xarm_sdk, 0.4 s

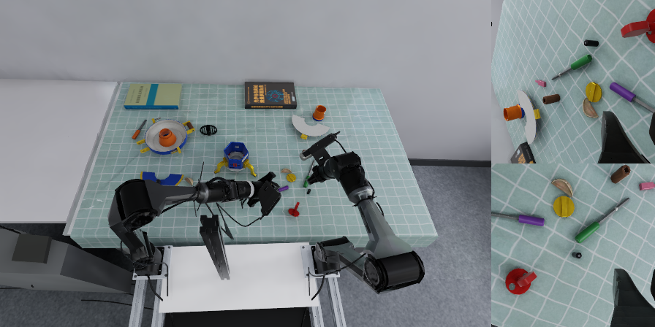R 242 -278 209, 45 -5 -89, 47 -84 28, 21. L 205 -122 141, 35 -68 -64, -43 49 -76, 29. Camera -194 -8 968, 52 -2 -85, -1 -100 2
right.set_servo_cartesian([242.3, -277.8, 209.2, 162.8, -20.8, 35.3])
right.set_gripper_position(178)
left.set_servo_cartesian([205.0, -121.8, 141.0, -130.4, -7.2, -146.8])
left.set_gripper_position(249)

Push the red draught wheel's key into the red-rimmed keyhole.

right.set_servo_cartesian([257.0, -299.4, 229.8, 169.9, -31.0, 14.6])
right.set_gripper_position(181)
left.set_servo_cartesian([193.7, -144.8, 123.9, -136.4, 8.5, -157.4])
left.set_gripper_position(240)
